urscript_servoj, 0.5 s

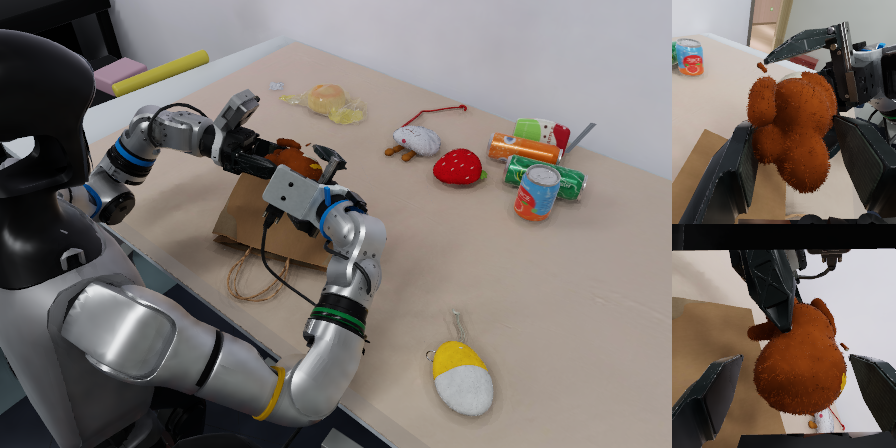R joints -44 -42 15 2 12 -19 52, 328 -29 174, 35 93 -12, 59 -12 80, 81. L joints -46 30 0 -17 -58 62 -25, 318 -4 182, 37 -92 -10, -88 -39 27, 48. Camera -70 -476 640, 53 50 -69, 69 -72 0
servoj([-0.7714, -0.7321, 0.2548, 0.0274, 0.2111, -0.3232, 0.9050]) # right
rq_move(3) # right
servoj([-0.8094, 0.5288, 0.0029, -0.2937, -1.0118, 1.0813, -0.4346]) # left
rq_move(105) # left

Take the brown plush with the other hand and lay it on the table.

servoj([-0.6190, -0.8726, 0.1087, 0.0712, 0.3783, -0.4864, 1.0462]) # right
rq_move(2) # right
servoj([-0.8094, 0.5288, 0.0029, -0.2937, -1.0118, 1.0844, -0.4383]) # left
rq_move(238) # left
